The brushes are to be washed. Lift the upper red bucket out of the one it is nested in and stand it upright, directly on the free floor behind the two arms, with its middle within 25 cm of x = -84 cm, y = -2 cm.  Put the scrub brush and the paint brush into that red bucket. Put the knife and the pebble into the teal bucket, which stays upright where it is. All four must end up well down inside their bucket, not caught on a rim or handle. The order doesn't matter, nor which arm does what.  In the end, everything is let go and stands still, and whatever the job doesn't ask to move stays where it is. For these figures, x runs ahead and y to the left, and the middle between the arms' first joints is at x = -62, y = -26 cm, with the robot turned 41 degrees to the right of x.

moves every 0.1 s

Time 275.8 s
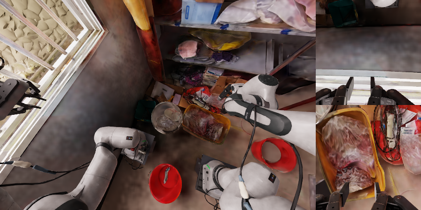C566 R587694311492600498571507570049e581559216 L357578293477597513463504407034e405585201

L453440500497497505500
L446432498498497505500
L457445500498497504500
L472460503498497503500
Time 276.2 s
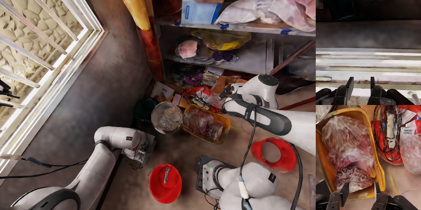C566 R587694311492600498571507570049e581559216 L345566291476596513463503407034e403578209

L486474506497497503500
L492482506497497503500
L493485505498497504500
L493487504498497504500
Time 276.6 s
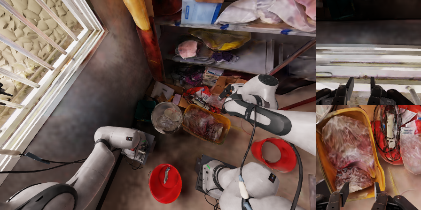C566 R587694311492600498571507570049e581559216 L343562292475596512464502407034e403575212

L494489504499498503500
L497492503
L499496502
hold
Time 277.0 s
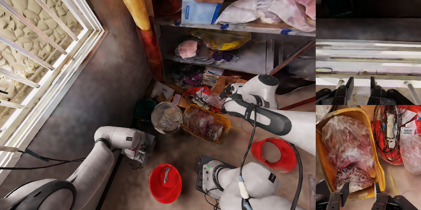C566 R587694311492600498571507570049e581559216 L342560293473596510465500406034e403573215

hold
L501501498
L501501498
L501501499
L501502499
L501502499
L500502499
L500502499
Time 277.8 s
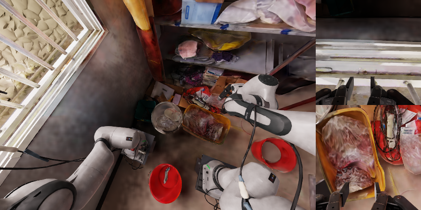C566 R587694311492600498571507570049e581559216 L342560293473596511465500406034e403573215

L500502500
L501502500
L501502501
L501502501
L500502501
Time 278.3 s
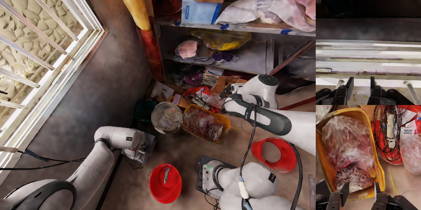C566 R587694311492600498571507570049e581559216 L342560293473596510465500406034e403574214

hold
hold
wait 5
L495506503
L490513505
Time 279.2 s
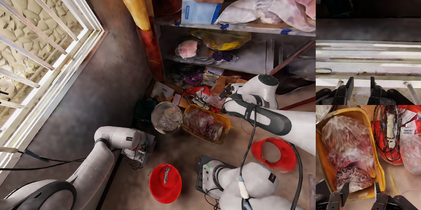C566 R587694311492600498571507570049e581559216 L342560292473596510465500406034e403574214

L486520507
L483524508
L481527509
L480529509501499499500
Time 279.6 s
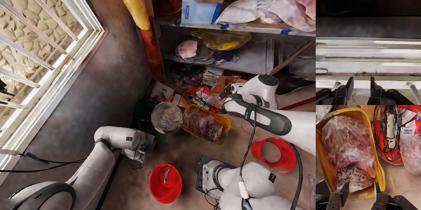C566 R587694311492600498571507570049e581559216 L338567294473596509465499406034e402576212

L479530509
L479531510
L480530510
L481530510
